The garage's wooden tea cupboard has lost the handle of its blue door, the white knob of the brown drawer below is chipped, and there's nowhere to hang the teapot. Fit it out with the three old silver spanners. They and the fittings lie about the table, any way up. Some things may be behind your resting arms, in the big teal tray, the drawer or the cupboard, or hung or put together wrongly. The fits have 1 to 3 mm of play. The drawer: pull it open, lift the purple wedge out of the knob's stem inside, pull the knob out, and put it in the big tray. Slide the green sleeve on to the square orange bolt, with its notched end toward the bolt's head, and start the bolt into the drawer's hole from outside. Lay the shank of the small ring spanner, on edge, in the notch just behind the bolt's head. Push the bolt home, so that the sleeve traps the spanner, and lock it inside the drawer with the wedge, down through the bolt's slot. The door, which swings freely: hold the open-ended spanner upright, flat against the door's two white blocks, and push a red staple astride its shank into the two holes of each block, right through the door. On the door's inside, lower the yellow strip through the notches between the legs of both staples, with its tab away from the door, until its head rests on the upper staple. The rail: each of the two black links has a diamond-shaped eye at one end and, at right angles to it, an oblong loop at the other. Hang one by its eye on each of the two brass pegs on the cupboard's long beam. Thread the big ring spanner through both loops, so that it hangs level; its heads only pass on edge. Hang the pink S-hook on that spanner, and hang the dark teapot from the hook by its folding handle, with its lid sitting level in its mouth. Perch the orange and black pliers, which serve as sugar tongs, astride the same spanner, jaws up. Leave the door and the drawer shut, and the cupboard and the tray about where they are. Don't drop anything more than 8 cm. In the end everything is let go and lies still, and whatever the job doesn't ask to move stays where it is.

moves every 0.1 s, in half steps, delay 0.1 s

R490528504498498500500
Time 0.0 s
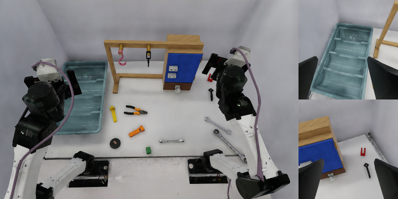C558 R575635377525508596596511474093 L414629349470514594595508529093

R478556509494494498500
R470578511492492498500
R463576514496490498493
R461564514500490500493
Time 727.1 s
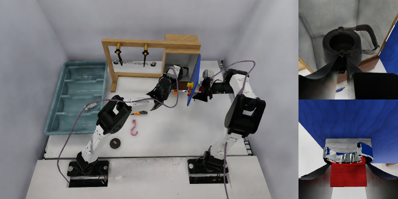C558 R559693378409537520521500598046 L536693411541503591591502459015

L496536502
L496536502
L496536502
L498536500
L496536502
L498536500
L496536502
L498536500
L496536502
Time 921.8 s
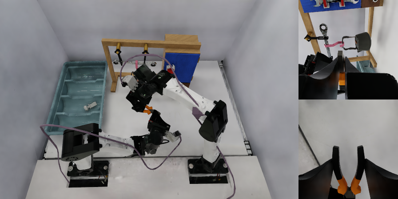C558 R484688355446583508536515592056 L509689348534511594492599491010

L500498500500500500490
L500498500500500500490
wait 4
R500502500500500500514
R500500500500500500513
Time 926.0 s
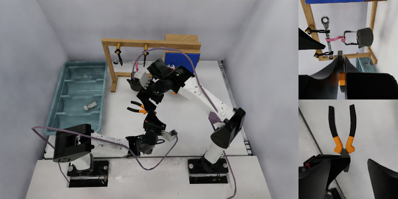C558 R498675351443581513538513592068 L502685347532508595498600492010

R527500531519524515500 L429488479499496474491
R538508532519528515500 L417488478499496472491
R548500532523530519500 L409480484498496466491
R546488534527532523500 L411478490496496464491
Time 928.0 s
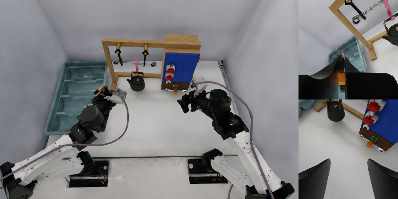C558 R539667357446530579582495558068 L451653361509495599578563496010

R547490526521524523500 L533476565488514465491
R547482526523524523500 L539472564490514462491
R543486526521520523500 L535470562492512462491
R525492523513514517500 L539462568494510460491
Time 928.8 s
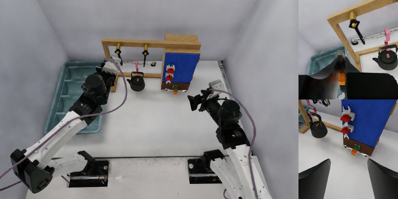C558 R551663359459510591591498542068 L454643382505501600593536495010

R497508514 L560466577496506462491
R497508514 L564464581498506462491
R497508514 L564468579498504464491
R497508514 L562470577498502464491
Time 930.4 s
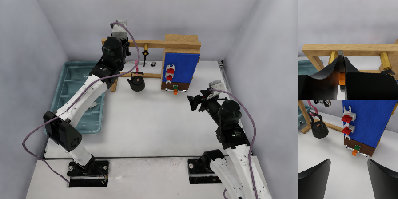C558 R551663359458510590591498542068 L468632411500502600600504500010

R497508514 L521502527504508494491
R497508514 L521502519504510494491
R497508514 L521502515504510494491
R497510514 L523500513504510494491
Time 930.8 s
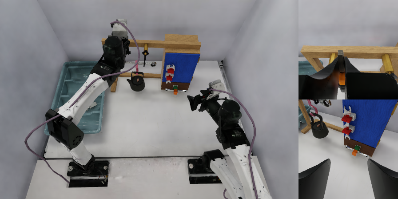C558 R551663359458510590591498542068 L468633413500503600600504500010

R499508516 L521500513504508494491
R499508516 L521500513504508494491
R499510516 L521500513504508494491
R499508514 L521500513504508494491
R499508514 L521500513504508494491
R497508514 L523500513504508494491
R497510514 L521500511504508494491
R497510514 L516496507504506496491
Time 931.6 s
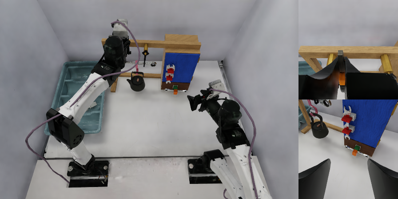C558 R551663359458510590591498542068 L469634414501503600600503499010

R499510516 L510490504506506496491
R499508516 L508488504506504496491
R499508516 L508488502506504496491
R499508514 L506490502504504496491
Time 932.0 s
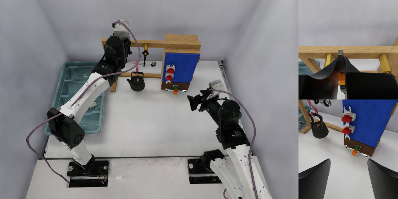C558 R551663359458510590591498542068 L470634415502503600600503498010

R497508514 L506490502504504496491
R497508514 L506490502504504496491
R497508514 L506490502504504496491
R499508514 L504490502504502498491
R499508516 L504490502
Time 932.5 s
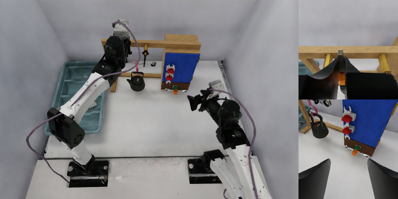C558 R551663359458510590591498542068 L470634415503503600600502497010

R497510514 L504490502
R497508514 L504490502
R499508514 L504492502
R499508516 L504494502
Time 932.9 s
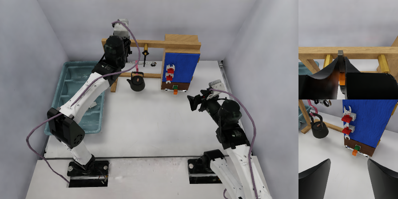C558 R551663359458510590591498542068 L470634415503503600600502497010

R499508514 L504496502
R497508514 L504496502
R497508514 L504514502
R497508514 L504530504
R499508516 L504550504
R499508516 L504568502500502500491
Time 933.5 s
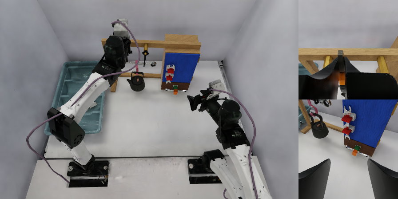C558 R551663359458510590591498542068 L470634415503501600600501497010

R499508516 L502566498
R499508514 L500548494
R499508514 L500518492508502496491
R497508514 L498508490508502496491
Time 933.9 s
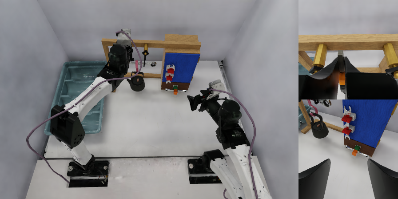C558 R551663359458510590591498542068 L471647416503505600600503497010

R497510514 L497504488508502496491
R497508514 L495510488506502496491
R499508516 L495510486
R499508514 L495504486506502496491
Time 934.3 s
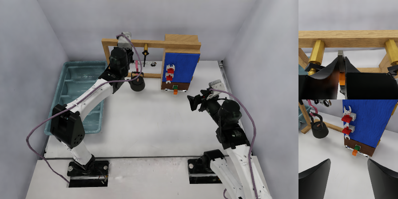C558 R551663359458510590591498542068 L471650417503504600600502497010

R499508514 L495502486506502496491
R497508514 L493504486506502496491
R497508514 L493506486
R497510514 L493504486
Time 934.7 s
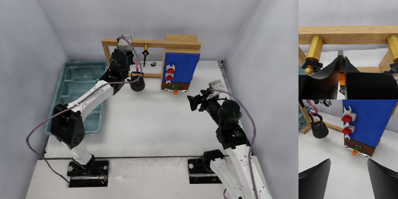C558 R551663359458510590591498542068 L471653417503503600600502496010

R499510516 L493498486
R499508514 L493492486
R499508514 L493490486
R497508514 L493490486
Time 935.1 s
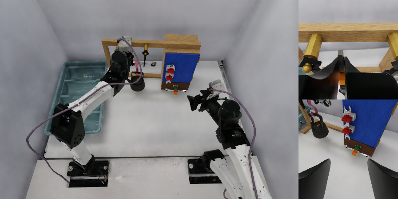C558 R551663359458510590591498542068 L471654417504503600600502496010

R497508514 L493492486
R497508514 L493492486
R499508516 L493492486
R499508514 L493492486
R499510514 L493492486
R497512512 L493492488
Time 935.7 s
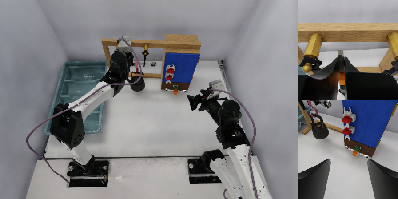C558 R551663359458509590591499542068 L471654416504502600600502496010

R497512512 L496490492
R497514512 L498494496
R499514512
R501514514 L500506500
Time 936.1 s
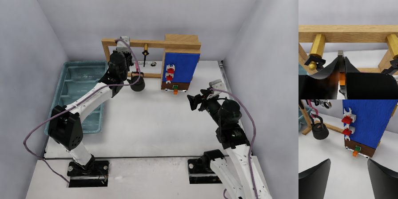C558 R551663359458509590591499542068 L471652415504500600600500496010

R501514512 L500506500
R501512512 L500506500
R499512512 L500506500
R499512512 L502506500
R499512512 L502506500
R499512512 L502506500
R499512512 L502504500
R499512512 L502504500
R499512512 L500504500
R499512512 L500504500
R499512512 L500506500
R499512512 L502510500
R499512512 L502516500
R499512512 L502514500
R499512512 L502516500
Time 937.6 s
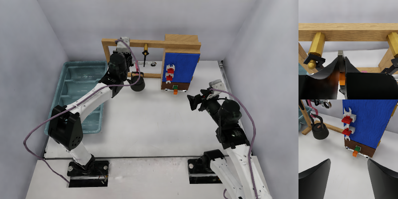C558 R551663359458509590591499542068 L470654415504501600600501496010

R499512512 L502516500
R499512512 L502514500
R499512512 L502516500
R499512512 L502516500
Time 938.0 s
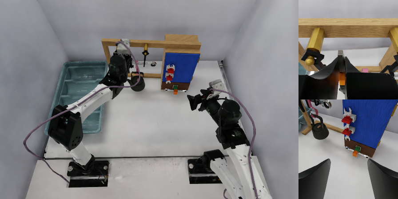C558 R551663359458509590591499542068 L470656415504501600600501496010

R499512512 L502512500
R501512512 L502514502
R501512512 L502514502
R499512512 L502514502
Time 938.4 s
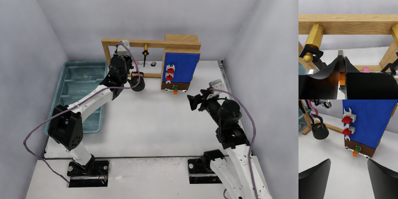C558 R551663359458509590591499542068 L470657415504501600600501496010

R499512512 L502520502
R499512512 L502522502
R501512512 L502518502
R499512512 L502514504
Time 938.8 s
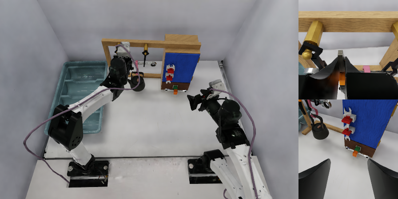C558 R551663359458509590591499542068 L470659414504501600600500496010

R499512512 L504510504
R499512512 L504510504
R499512512 L504510504
R499512512 L502510504
R497512512 L502510504
R497512512 L504510504
R499512512 L504510504
R501512512 L502510504
R501512512 L502510504
R499512512 L504510504
R499512512 L502510504
R499512512 L504510504
R499512512 L504510504
R499512512 L504510504
R499512512 L504510504
R501512512 L504510504
R501512512 L504510504
R501512512 L502510504
R499512512 L502510504
R499512512 L502510504
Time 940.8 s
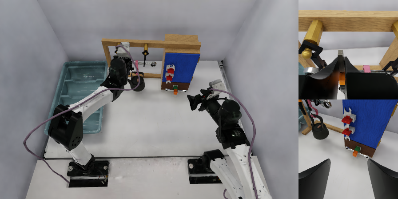C558 R551663360458509590591499542068 L470659414504500600600500496010

R498512510 L502510504
R500510510 L502510502
R498508508 L502510502
R498508508 L502510502
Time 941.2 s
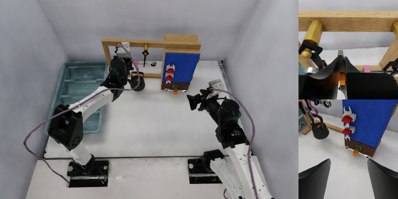C558 R551663360458509590591500542068 L470659414504500600600500496010

R498508508 L502510502
R500508508 L502508502
R500508508 L502508500498500500518
R500508508 L500504500500500500518
R500508508 L500506500500500500516
R502508508 L500512500
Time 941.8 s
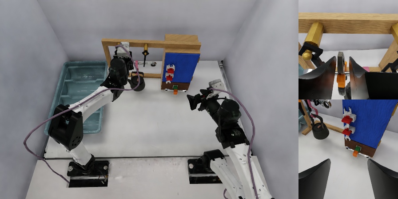C558 R551663360458509590591500542068 L470658415504498600600499496026

R500508508 L500518498494500504500
R500508508 L500522498492500504500
R498510508 L499524484492500504500
R500508508 L499526470492500504500
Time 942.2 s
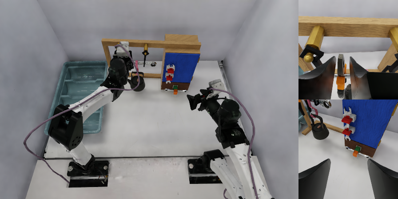C558 R551663360458509590591500542068 L470657415504496600600498496027

R500508508 L497526442492500506500
R500508508 L492518418492500504500
R500508508 L491508400496500502506
R500508508 L487504394498498502506
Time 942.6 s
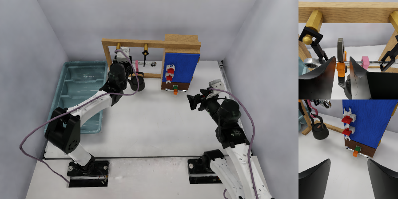C558 R551663360458509590591500542068 L470661408506499600600499494027

R500508508 L484514417496494502505
R500506506 L482532423494494504514
R500506504 L481542427492492504514
R500506504 L479550425490494506510
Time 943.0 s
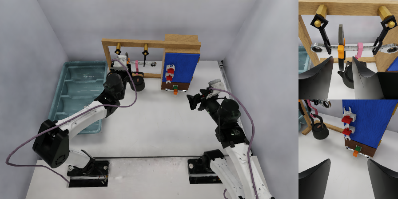C558 R551664360458509590591500542068 L470660395507496600600498493040

R500506504 L481534443492494506500
R500506504 L482524453496494504514
R500504504 L484528459494494504514
R500504504 L486538459492494506510
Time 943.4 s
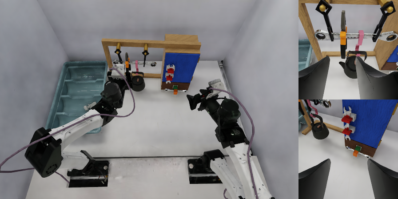C558 R551664360458509590591500542068 L468662387507496600600497493054

R502504504 L488534461492494506500
R502504506 L486530467492494506500
R500504504 L487528471492494506500
R500504504 L487530475492496506500
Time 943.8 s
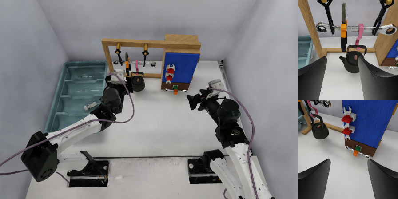C558 R551664360458509590591500542068 L468664382506497600600497494059

R500504504 L489530474492496506500
R502504506 L489532474492496508500
R502504504 L491530478492496508500
R502504504 L491528482492496508500
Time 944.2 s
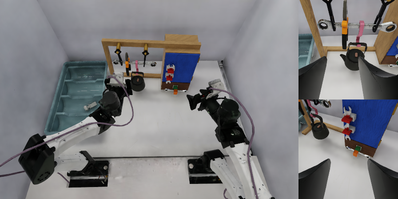C558 R551664360458509590591500542068 L467665379506496600600497494059

R500504504 L491526488492496508500
R500504504 L492526490492496508500
R500504504 L492526490492496508500
R500504504 L494526490492496508500
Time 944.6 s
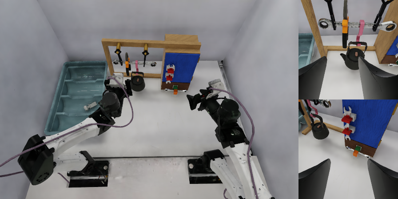C558 R551664360458509590591500542068 L467665378506496600600497494059

R500504504 L494526490492496508500
R500504504 L494526490492498508500
R502504506 L494526492492498508500
R502504504 L494526492492498508500
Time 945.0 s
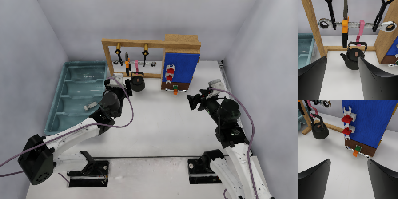C558 R551664360458509590591500542068 L467665378505496600600497494059

R502504506 L494524492492498508500
R500504504 L494524492492496508500
R500504504 L494526492492496508500
R500504504 L494526492492498508500
R502504504 L494526492492498508500
R500504504 L494526492492498508500
R502504504 L494526492492498508500
R500504504 L494526492492498508500
R502504504 L494526492490498508500
R500504504 L494526492490498508500
R502504504 L494526492492498508500
R500504504 L496524492492498508500
R502504504 L496524494492498508500
R500504504 L496522494492498508500
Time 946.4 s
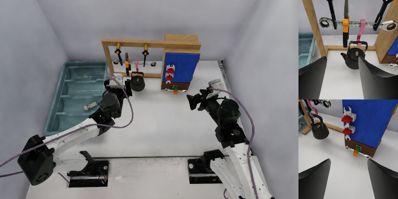C558 R551664360458509590591500542068 L466665378505496600600497495059

R502504504 L496520494492498508500
R500504504 L496520494492498508500
R502504504 L496520494492498508500
R500504504 L496520494492498508500
R500504504 L496520494492498508500
R500504504 L496520494492498508500
R502504504 L496516496494498506500
